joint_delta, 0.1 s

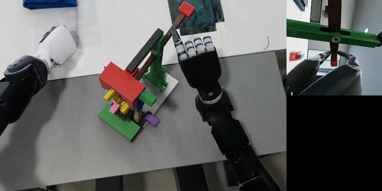R joints -32 -9 16 19 -87 5 -54, 543 -78 233, 95 30 12, -17 14 98, 16, tips 19 96 171, 20 132 188, 2 93 123, -16 98 125, -34 101 121. L joints -69 37 -86 41 61 -12 5, 627 219 24, 47 32 -82, 39 -91 -14, 31, tips 11 90 169, 14 141 181, 20 94 118, 37 92 111, 53 94 119. Camera 182 26 1018, 27 -3 -96, -11 -99 0

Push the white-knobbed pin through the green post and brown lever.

R500500500500500500500484t500500500i500499500r500500500 L492500481500489506501503t500500500i500500500
